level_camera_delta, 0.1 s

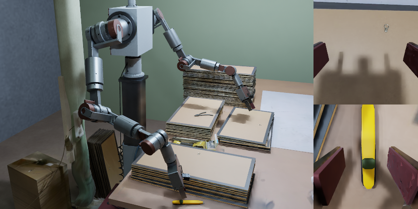R 120 868 1215, 34 94 0, -2 0 -100, 43. L 667 788 2088, 44 80 -41, -50 -16 -85, 83. Base. Camera 925, 0 34 94, 100 0 0

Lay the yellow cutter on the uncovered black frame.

R502512498500500500501 L500500500500500500501 B500500500
